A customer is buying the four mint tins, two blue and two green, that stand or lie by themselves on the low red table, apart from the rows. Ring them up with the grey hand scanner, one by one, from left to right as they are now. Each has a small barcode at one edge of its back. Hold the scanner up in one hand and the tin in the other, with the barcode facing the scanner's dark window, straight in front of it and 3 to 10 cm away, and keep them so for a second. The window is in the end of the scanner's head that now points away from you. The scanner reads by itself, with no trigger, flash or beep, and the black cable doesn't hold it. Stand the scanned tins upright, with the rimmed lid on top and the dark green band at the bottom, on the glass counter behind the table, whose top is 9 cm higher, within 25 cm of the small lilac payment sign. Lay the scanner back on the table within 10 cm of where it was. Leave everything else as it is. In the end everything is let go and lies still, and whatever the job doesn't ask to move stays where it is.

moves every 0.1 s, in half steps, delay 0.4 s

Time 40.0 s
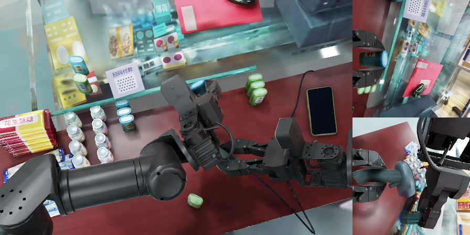C569 R525713308420557519538524589034e653653262 L517708351504570571586462533039e436663266

hold
hold
hold
R509504495504498500490 L494498519508506507490
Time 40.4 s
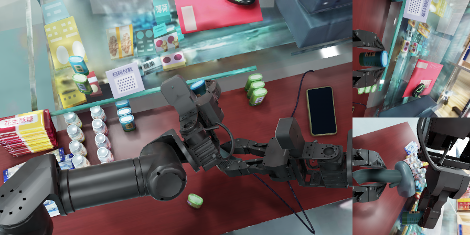C569 R525713308420557519538524589034e653653262 L517708351504570571586462533039e436663266

R517508493509496500490 L487496536517512516490
R531520486510496497490 L473496555520514521490
R537526480510496497490 L464496564522514520490
R529524482506496494490 L469494548516508514490
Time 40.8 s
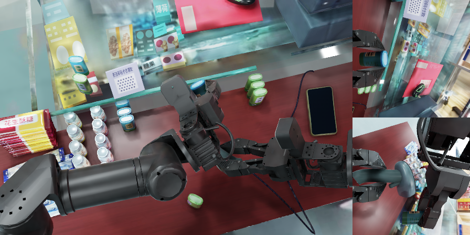C569 R525712308420556519538523590034e654650261 L517708352505568573588462530039e436662266

R529524482506496494490 L467500545515508515490
R530518484511496499490 L467496558519514519490
R528520485505498497490 L463500546515508515490e490506494
R531522486505498497490 L463502546515508515490e491512491
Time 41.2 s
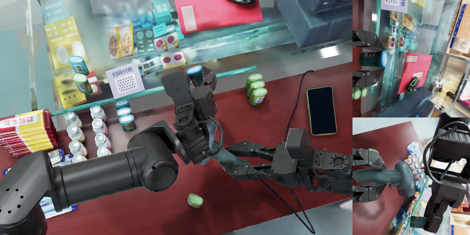C569 R530714306420555521536517592034e655641261 L513707361504559581594469517039e435660266

R535520488512496498490 L465506554519514515490
R528522490507498496490 L464506544514508513490
R530522489505498497490 L462516543513508516490
R533516489510498497490 L466512552518514517490
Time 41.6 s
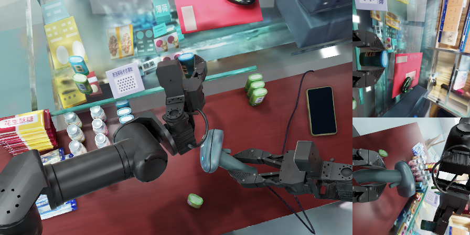C569 R535717303419554523533510594034e655633261 L509706372506548587598479504039e434659265

R532520492507500496490 L463516542514508513490
R521516493505498497490 L473524530510506511490
R519512497505498497490 L484528526510508511490
R519510497505500497490 L479532525509504509490e512530496
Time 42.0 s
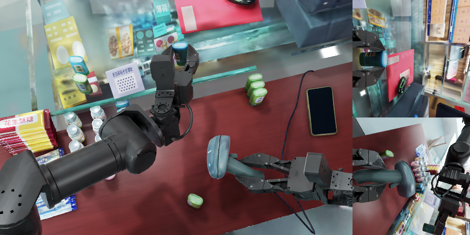C569 R541720300419553524531503595034e654630261 L502707382510537592599490493039e434661265

R515510499505500497490 L481526519508504507490e510528497
R512508498 L489520513505502504490
R507504501 L491514509
R505504502 L497516504
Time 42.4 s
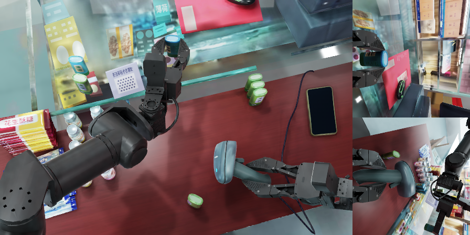C569 R544722299419553525529500596034e654629261 L499711387512532594599497488039e435663265

R504504503 L496518502
R504502503 L498516501
R504502503 L496516502
R504502503 L496516502
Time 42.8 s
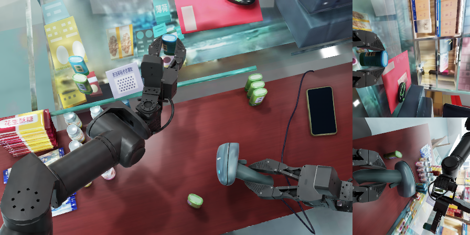C569 R545723298419553526529498596034e654628261 L497714389512529595599500487039e437667265

R504502503 L498512501
L500508500
L500508500
L499508498
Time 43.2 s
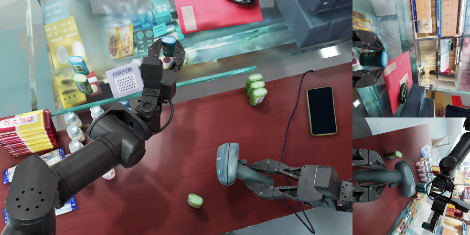C569 R545723299419553526529498596034e654628261 L496717390513529595599500487039e438668265

L499508498
L499508498
L499506498
L499506498
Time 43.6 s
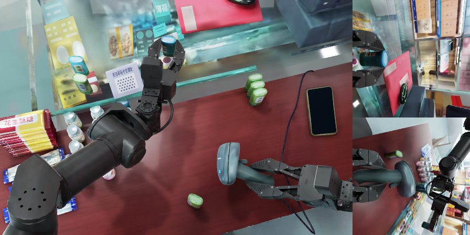C569 R545723299420553526529498596034e654628261 L496717390512528595599500487039e439669265

L499506498
L499506498
L499506498498500501519
L499506498498500501519
L499506498497500499517
L499490503502500499507
L497488504
L497492504
L499494503
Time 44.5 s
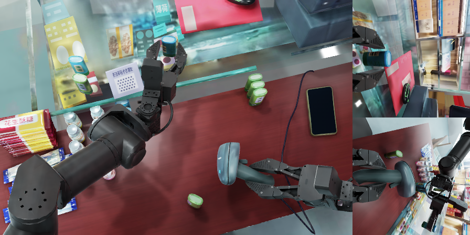C569 R545723299420553526529498596034e654628261 L496719389513530595599500487052e439669265

L499496503
L499482480
L498470458
L503468442496504500500
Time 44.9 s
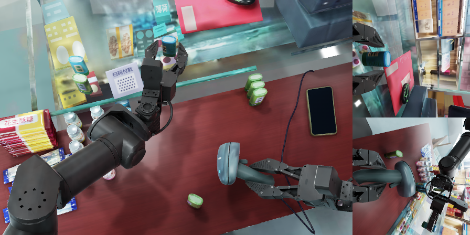C569 R545723299420553526529498596034e654628261 L496718390513530595599500487057e438668264

L507474433490506503500
L508474430488506504500
L508482455494504501500e468488478
L508486455494504501535e472494476
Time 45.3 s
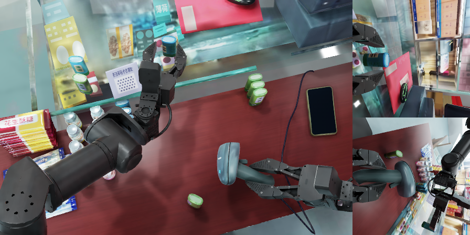C569 R545723299420553526529498596034e654628261 L495714385512530595599500487057e433666263

L506490438488504502535
L511482426486506503527
L511482456492504502511
L511488456492504502500
